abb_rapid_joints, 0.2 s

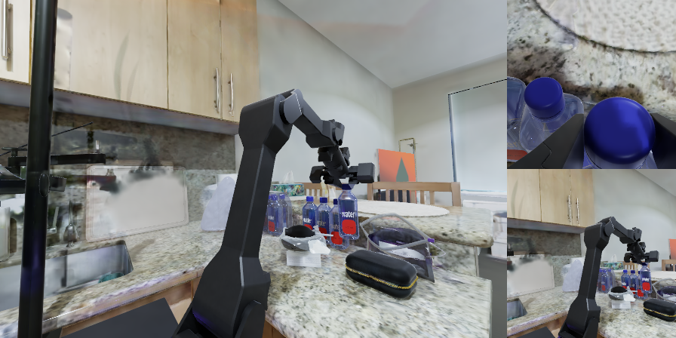R joints 12 110 98 -23 2 1, 546 113 233, 80 14 -58, 18 -98 0, 27. Camera -96 -198 274, 62 78 4, 79 -62 -3
MoveAbsJ [12.2,110.3,97.8,-23.5,1.6,0.9], vmax, fine, tool0;
g_MoveTo 27.1;

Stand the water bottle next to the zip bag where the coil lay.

MoveAbsJ [12.8,107.7,96.9,-24.2,2.1,1.4], vmax, fine, tool0;
g_MoveTo 0.0;
